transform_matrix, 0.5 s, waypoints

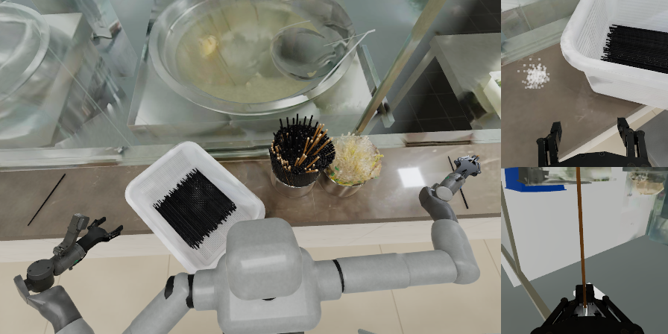R 379 -887 210, 57 -82 0, 82 57 -5, 4. L 260 545 174, 71 -38 -59, -47 -88 -1, 72. Camera -27 30 1112, 45 -2 -89, -9 -100 -2
right matrix: -0.041 0.820 0.572 0.379 -0.032 0.571 -0.821 -0.887 -0.999 -0.052 0.003 0.210; gripper: 0.004
left matrix: 0.518 -0.474 0.712 0.260 -0.286 -0.880 -0.379 0.545 0.807 -0.007 -0.591 0.174; gripper: 0.072

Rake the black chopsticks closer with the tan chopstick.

right matrix: -0.039 0.821 0.570 0.378 -0.037 0.568 -0.822 -0.887 -0.999 -0.053 0.008 0.212; gripper: 0.000
